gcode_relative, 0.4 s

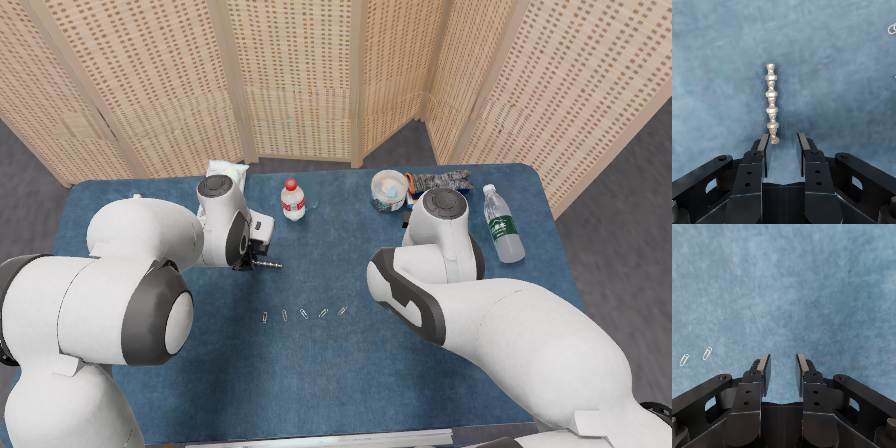R 398 -233 173, 1 0 -100, -19 -98 0, 24. L 510 153 41, -4 -6 -100, -98 18 3, 24. Camera 32 -46 1084, 49 -2 -87, -2 -100 1

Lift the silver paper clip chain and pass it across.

T1 G91 G1 X-0.1 Y-1.5 Z5.5 A0.1 B0.4 C-2.1 S23.6
T2 G91 G1 X-0.2 Y0.0 Z0.1 A0.1 B0.1 C-0.1 S23.6
